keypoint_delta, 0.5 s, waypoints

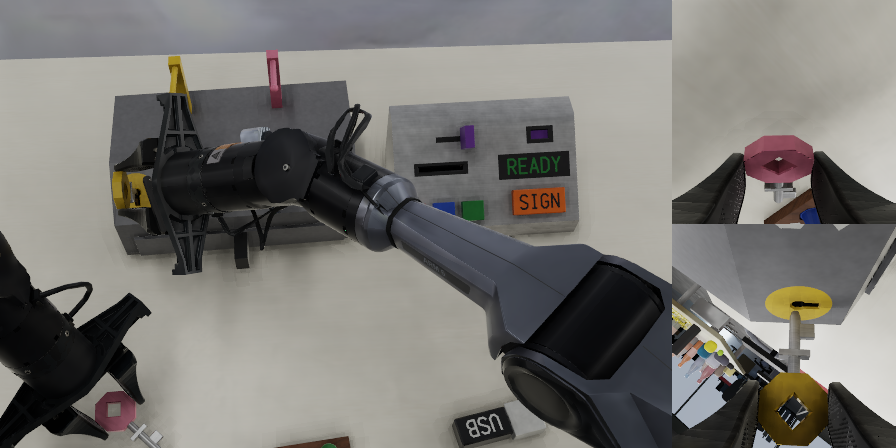R -197 595 429, -78 55 31, 8 57 -82, 35. L -206 674 238, 29 95 -12, 63 -9 77, 36. Camera 729, 0 84 55, 100 0 0

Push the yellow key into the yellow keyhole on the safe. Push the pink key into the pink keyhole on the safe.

R500512508503521472497481530 L500500500477503473522497527
